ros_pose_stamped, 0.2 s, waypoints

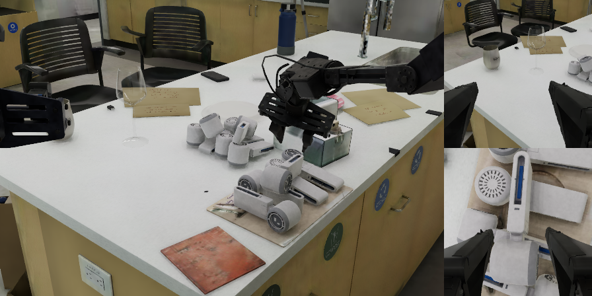R 622 -150 155, 53 -16 -83, -53 -83 -18, 46. L 298 293 389, 100 -1 2, -1 -100 -5, 63. Camera -285 107 577, 90 -10 -42, -11 -99 0
right_pose: {position: {x: 0.6220, y: -0.1495, z: 0.1550}, orientation: {x: -0.910, y: 0.294, z: -0.292, w: 0.004}}
right_gripper: {position: 0.0464}
left_pose: {position: {x: 0.2981, y: 0.2933, z: 0.3892}, orientation: {x: -0.701, y: 0.022, z: -0.713, w: 0.017}}
left_gripper: {position: 0.0628}

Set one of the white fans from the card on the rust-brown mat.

right_pose: {position: {x: 0.6259, y: -0.1458, z: 0.1481}, orientation: {x: -0.910, y: 0.292, z: -0.293, w: 0.004}}
left_pose: {position: {x: 0.2981, y: 0.2933, z: 0.3893}, orientation: {x: -0.701, y: 0.022, z: -0.713, w: 0.017}}
